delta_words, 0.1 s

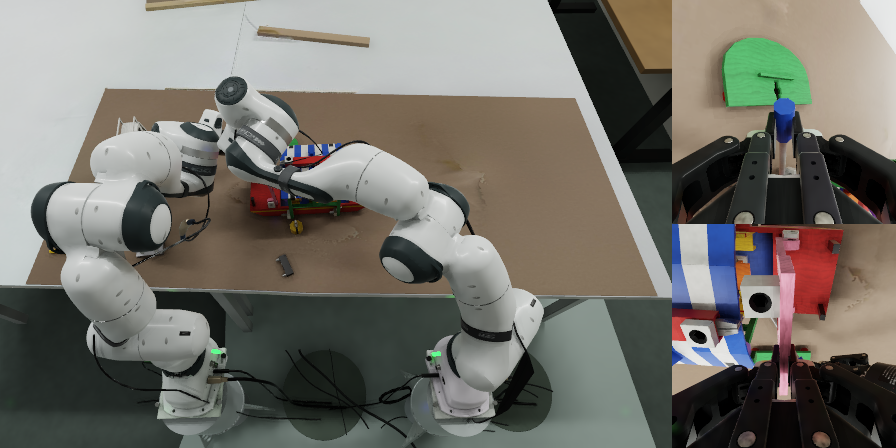R -187 931 701, 3 96 26, -99 6 -10, 9. L -234 1037 816, 61 66 44, 69 -72 10, 16. Camera 1126, 2 89 46, 100 -2 0

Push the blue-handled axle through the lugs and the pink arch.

R left 1 tipaway 0 close 9 L right 20 down 13 near 24 tipnear 2 cw 2 close 16
